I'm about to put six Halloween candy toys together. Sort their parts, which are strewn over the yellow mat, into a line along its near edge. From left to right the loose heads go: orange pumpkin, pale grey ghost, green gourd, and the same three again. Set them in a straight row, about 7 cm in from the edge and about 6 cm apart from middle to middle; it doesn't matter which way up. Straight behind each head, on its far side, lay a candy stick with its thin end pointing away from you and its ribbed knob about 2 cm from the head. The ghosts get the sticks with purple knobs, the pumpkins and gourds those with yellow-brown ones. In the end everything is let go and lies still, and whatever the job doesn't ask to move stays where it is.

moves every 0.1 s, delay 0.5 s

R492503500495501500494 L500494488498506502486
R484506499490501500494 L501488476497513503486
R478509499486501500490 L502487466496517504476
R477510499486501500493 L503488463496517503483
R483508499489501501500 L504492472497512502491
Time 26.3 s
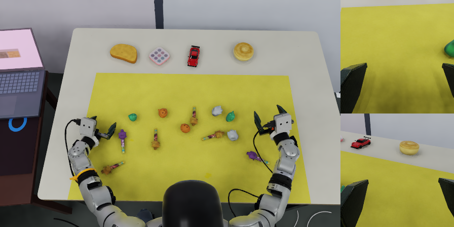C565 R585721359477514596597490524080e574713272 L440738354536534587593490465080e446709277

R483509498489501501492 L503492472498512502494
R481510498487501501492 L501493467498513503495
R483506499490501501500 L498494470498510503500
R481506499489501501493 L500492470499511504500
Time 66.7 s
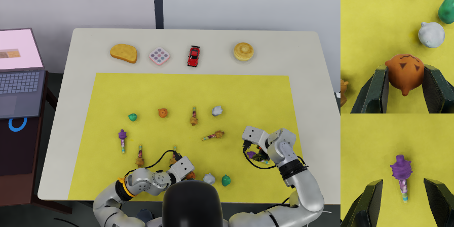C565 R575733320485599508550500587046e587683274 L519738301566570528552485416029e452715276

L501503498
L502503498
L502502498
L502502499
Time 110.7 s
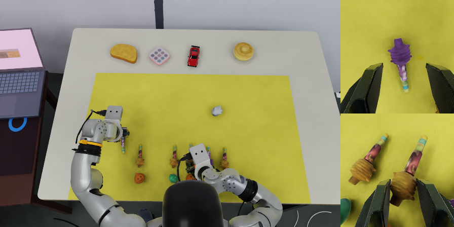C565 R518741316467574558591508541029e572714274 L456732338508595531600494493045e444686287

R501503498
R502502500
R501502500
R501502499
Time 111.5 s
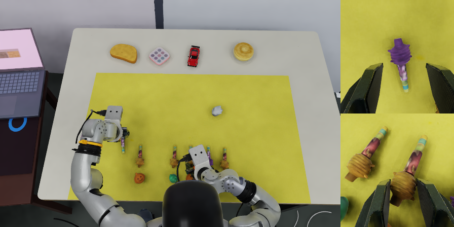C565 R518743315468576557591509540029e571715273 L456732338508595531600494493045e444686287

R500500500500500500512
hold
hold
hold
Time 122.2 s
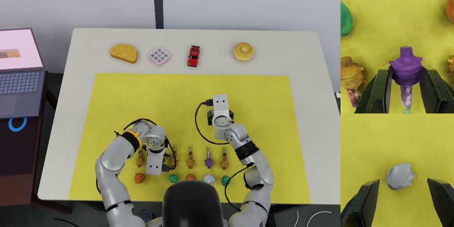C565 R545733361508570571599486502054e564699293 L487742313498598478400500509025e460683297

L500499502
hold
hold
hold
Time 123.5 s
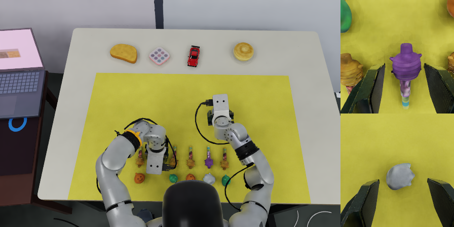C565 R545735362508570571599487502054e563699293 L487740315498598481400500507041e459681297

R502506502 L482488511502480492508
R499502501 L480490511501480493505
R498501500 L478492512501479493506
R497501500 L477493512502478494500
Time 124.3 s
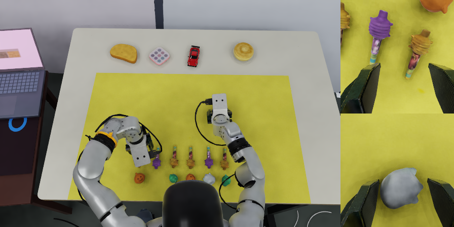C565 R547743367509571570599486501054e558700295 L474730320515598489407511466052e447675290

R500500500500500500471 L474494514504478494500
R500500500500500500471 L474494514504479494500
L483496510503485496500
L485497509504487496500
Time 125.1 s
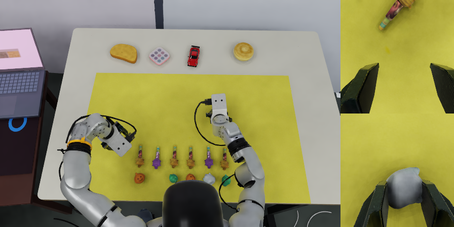C565 R546743367509571570599486502030e558700295 L456727328525597506434521428054e441675284

L491498505502492498500
L491498505503492498500
L491498505503492498500
L491498504502492498500
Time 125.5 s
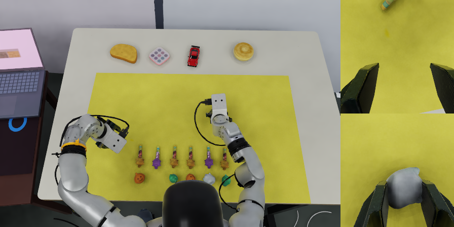C565 R546743367509571570599486502030e558700295 L452726330525596513444525421054e440675283

L491499504502492498500
L492498503502493498500
L495498502501496498500
L498499501
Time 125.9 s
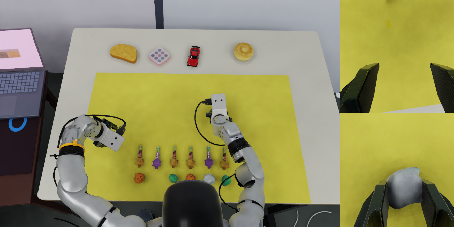C565 R546743367509571570599486502030e558700295 L449726332524596517451527417054e439675282

hold
hold
hold
hold
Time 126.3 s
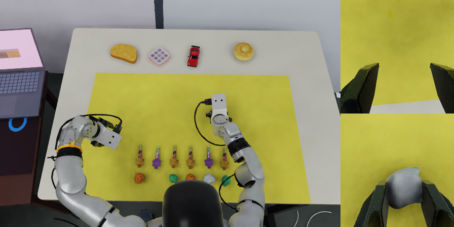C565 R546743367509571570599486502030e558700295 L447725333523595520456528415054e439675281

hold
R499486499499495499490
R498472498499491499490
R487471488498485498490
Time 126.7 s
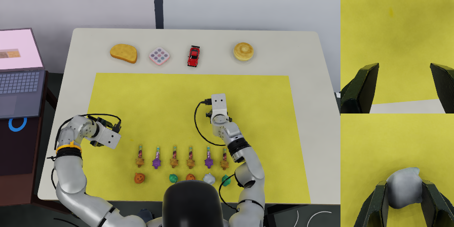C565 R546743367509571570599486502030e558699295 L446725333524595520457529414054e439675281

R475478477497481499490
R475486479498484500490
R474494475497484499490
R473499472497483499490
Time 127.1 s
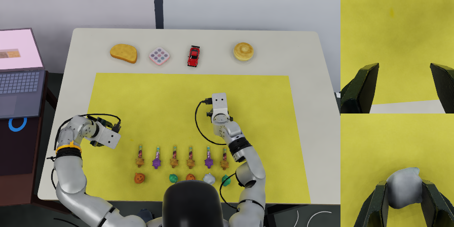C565 R547738367507570571599484505030e560698295 L446725333524595520457529414054e439675281

R477499474498485499490
R475500474499485499490
R473501471499484499490
R477501474498486499490
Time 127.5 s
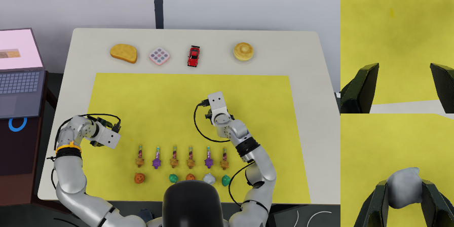C565 R540732361495572569595482525030e565695294 L446725333524595520457529414054e439675281

R477501473498485499490
R475502471498484498490
R478502474499486499490
R477503473499485499490
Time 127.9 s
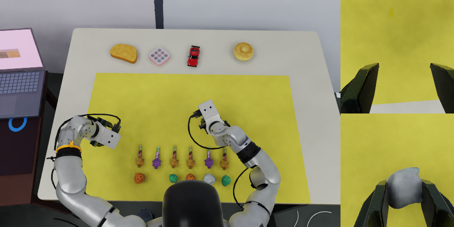C565 R531731352483573566588481544030e568696292 L446725333524595520457529414054e439675281

R475503470499484499490
R478503473499486498490
R478503472499485498490
R475503470499483498490
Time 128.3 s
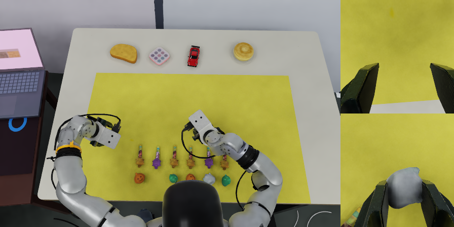C565 R522731342471574561576479561030e569697291 L446725333524595520457529414054e439675281

R478502474499485499490
R476501473499485499490
R475501471499484499490
R477501474500486499490
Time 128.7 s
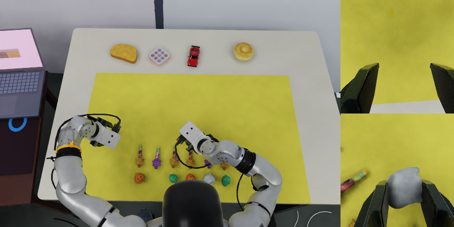C565 R515731334464574556565477572030e568697291 L446725333524595520457529414054e439675281

R478502474500485498490
R476502471500484498490
R479501475500486499490
R479503474500486499490
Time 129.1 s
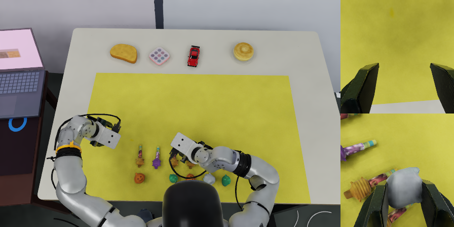C565 R506731324454575548549476584030e566698292 L446725333524595520457529414054e439675281

R476503472501484498490
R478503474501485498490
R482508478501487498490
R485512481501489498490
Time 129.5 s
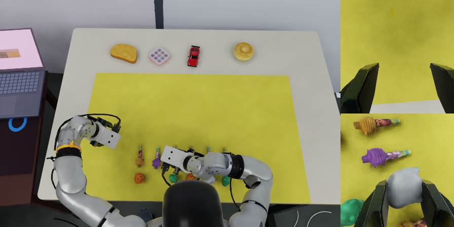C565 R498731315447575539532474591030e561698294 L446725333524595520457529414054e439675281

R485513483501490498490e489501503
R487510486501492499490e491499503
R492507492500496500490
R495509496500497500490
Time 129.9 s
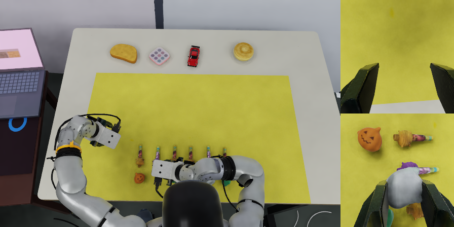C565 R491732306443576530514473595030e556699296 L446725333524595520457529414054e439675281

R497510499
R498510500500498500490
R498509499499498500490
R498510499
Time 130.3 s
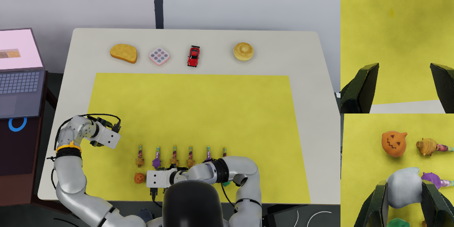C565 R487736300441577525502471596030e553699297 L446725333524595520457529414054e439675281

R498507500
R499505500
R499505499
R499504499
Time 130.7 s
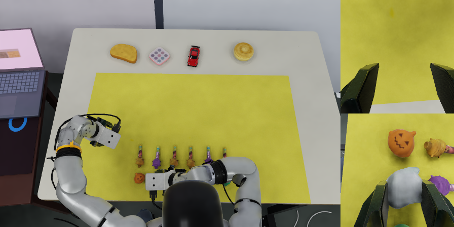C565 R486739300441578523498470596030e552699297 L446725333524595520457529414054e439675281

R499503500
R499502500
R499503500
R499503499
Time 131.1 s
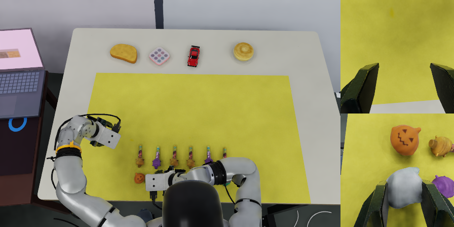C565 R486741300441578523498470595030e553700297 L446725333524595520457529414054e439675281

R499503499
R499502500
hold
R499501499499501501518
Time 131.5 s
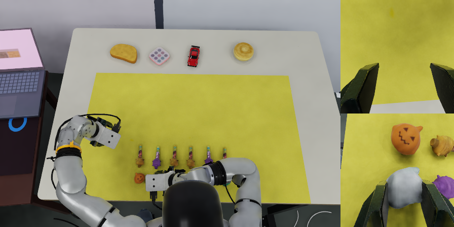C565 R486741300441578523498470595030e553700297 L446725333524595520457529414054e439675281

R499501499499501501518
R499500500500500501515
hold
hold
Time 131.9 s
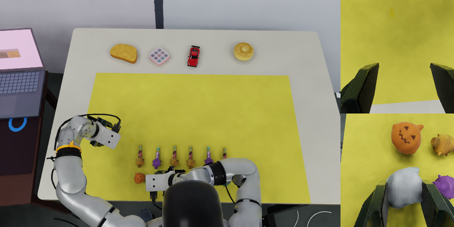C565 R486742300441578523498470595031e553700296 L446725333524595520457529414054e439675281

hold
hold
hold
hold
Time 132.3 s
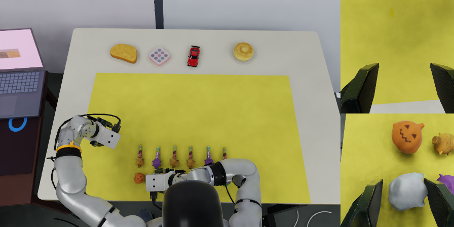C565 R486742300441577523498470596047e553701296 L446725333524595520457529414054e439675281

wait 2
R504490498501501499500
R507480497
R513473495501502498500
R515470497502502498500
R524475502502502496507
R532480507502502495507
R536484509502502495500e531472497
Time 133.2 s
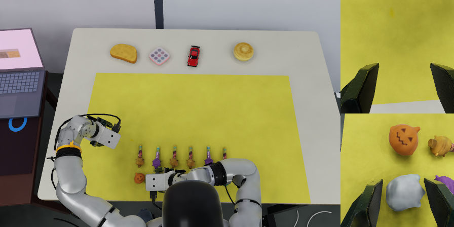C565 R487738300441577525500469595047e554699297 L446725333524595520457529414054e439675281

R535488509502503495500e530472494
R534492511501505494500
R534497510500506493500
R536497514502508492500
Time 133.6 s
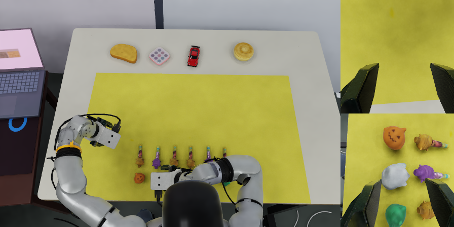C565 R495730301445578529502466594053e557695297 L446725333524595520457529414054e439675281

R537498516503510491500
R535499516503510491500e516482489
R536500516503511491500e514481488
R537501516503512491500
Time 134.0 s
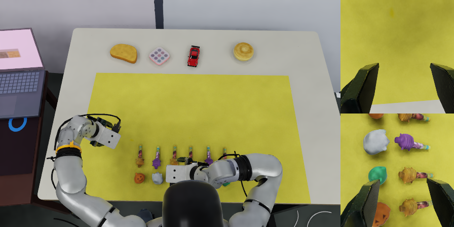C565 R509727307454581536507463593053e569686294 L446725333524595520457529414054e439675281

R531502514503510492500
R533500516504511491500
R537500518505513489500
R533500516504512491500
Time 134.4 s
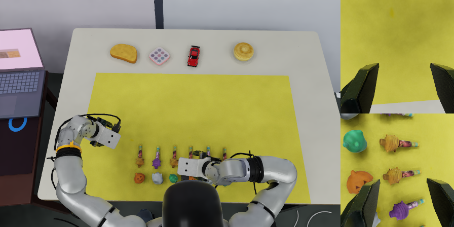C565 R521726312466583544513458590053e574682290 L446725333524595520457529414054e439675281

R533500516504512491500e504490494
R537500517504513490500e504489494
R532500515504512491500
R533502515503512491500
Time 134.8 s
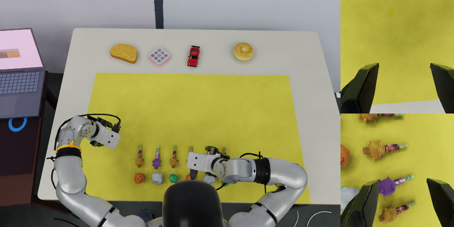C565 R532726317481584551520452586053e578678287 L446725333524595520457529414054e439675281

R537500517503514490500
R534499516503513492500
R536499516503513492500
R539498517503512493500e503492495
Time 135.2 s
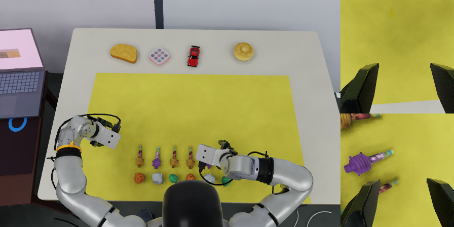C565 R543726322496582557526446580053e579676285 L446725333524595520457529414054e439675281

R540499517503512492500e502491495
R528499512502509495500
R523502509501507496500
R522499510502507496500
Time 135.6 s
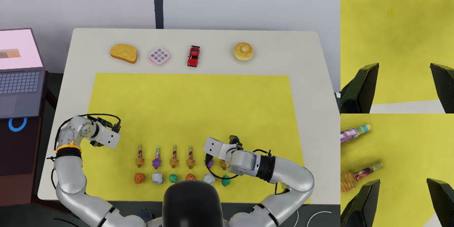C565 R553726328511580559531441574053e580675284 L446725333524595520457529414054e439675281

R523497511503507496500
R520497509502506497500
R516498508502505498500
R515497507502504497500
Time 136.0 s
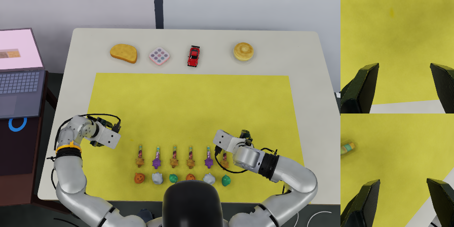C565 R563726331522578559534438570053e580674283 L446725333524595520457529414054e439675281

R513497507502504498500
R513497505502504498500
R513496506502504498500
R512497505502504498500
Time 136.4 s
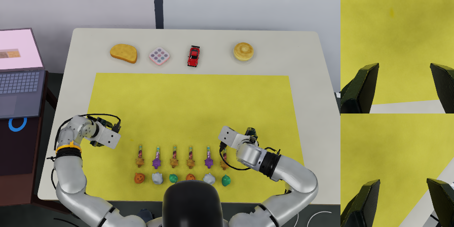C565 R568726334528576558536435567053e580674283 L446725333524595520457529414054e439675281

R510497504502503498500
R506497504502502499500
R505498503
R505498502
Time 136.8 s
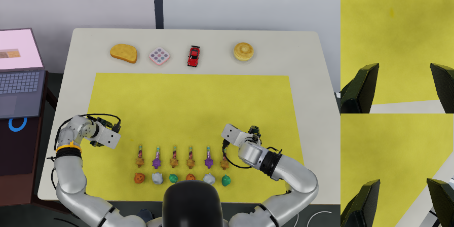C565 R572726336531575558537434565053e581674283 L446725333524595520457529414054e439675281

R505498501
R505498501
R504498501
R503499501
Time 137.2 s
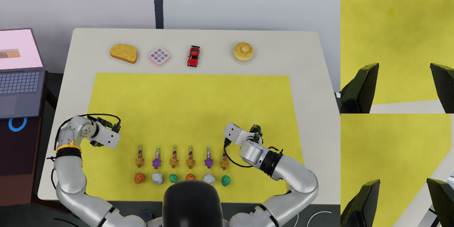C565 R572726336532574559537433564053e581674283 L446725333524595520457529414054e439675281

R502499501
hold
hold
hold
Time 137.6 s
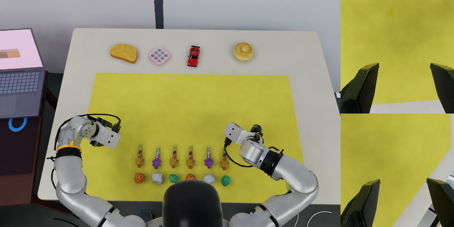C565 R573726337532574559538433564053e581674283 L446725333524595520457529414054e439675281

hold
hold
hold
hold
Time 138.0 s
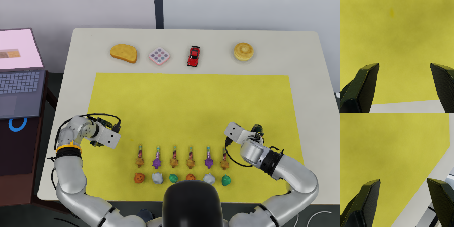C565 R574726337533574559538432563053e581674283 L446725333524595520457529414054e439675281

hold
hold
hold
hold
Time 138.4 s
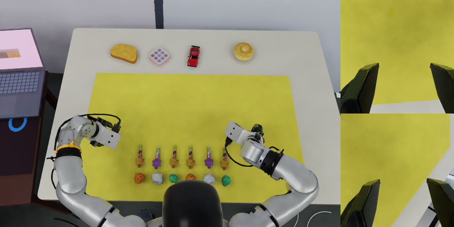C565 R574726337533574559538432563053e581674283 L446725333524595520457529414054e439675281

hold
hold
hold
hold
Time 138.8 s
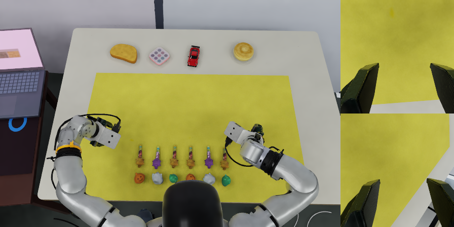C565 R574726337533574559538432563053e581674283 L446725333524595520457529414054e439675281

done
